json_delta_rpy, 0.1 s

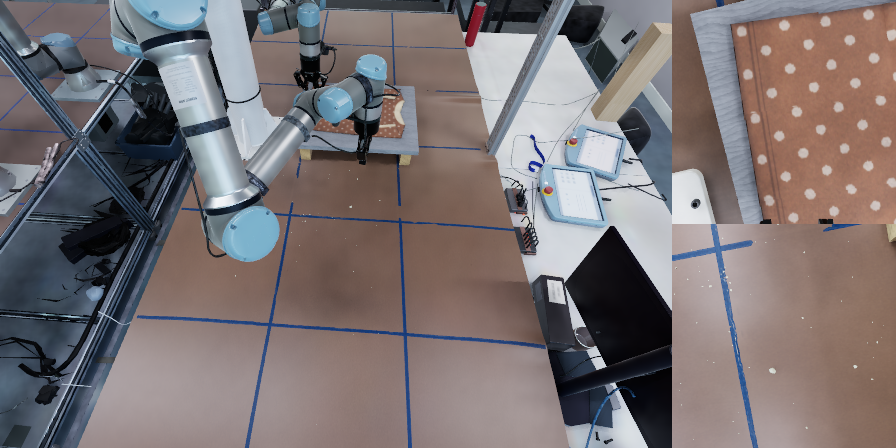R 451 -325 230, 0 1 -100, 19 98 0, 37. L 235 99 151, -2 -6 -100, 97 -24 0, 36. Camera 418 -1121 1002, -4 57 -82, 100 7 0

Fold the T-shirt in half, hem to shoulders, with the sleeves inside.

{"left": {"position": {"x": -4.1, "y": -1.4, "z": 1.1}, "rotation": {"roll": 0.3, "pitch": -0.1, "yaw": 1.0}, "grip": 0.42}}
